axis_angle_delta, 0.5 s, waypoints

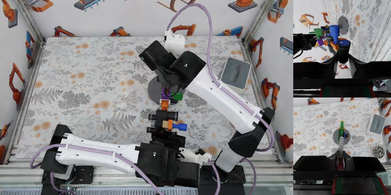R 294 -89 299, 75 -12 -65, -14 -99 3, 15. L 80 -53 259, 76 -27 -59, -61 4 -79, 37. Camera -177 -3 948, 50 -1 -87, 0 -100 1

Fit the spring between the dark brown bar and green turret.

right position: -0.8 0.0 0.6; rotation: 0.33 -0.87 0.36 2.4; gripper: 0.0
left position: 0.1 0.2 -0.1; rotation: 0.84 0.38 0.38 0.1; gripper: 0.0
